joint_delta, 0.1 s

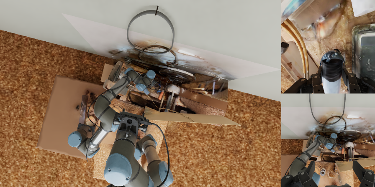R joints -43 -80 -41 -129 70 42, 379 -175 821, 49 -1 -87, 1 -100 2, 88. L joints -117 -149 -59 -83 84 -78, 567 -210 27, -33 7 -94, 74 -60 -31, 46. Camera 443 -186 1488, 4 0 -100, 24 -97 1

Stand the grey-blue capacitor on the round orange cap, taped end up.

R500500500500500500501 L499503503495499498460
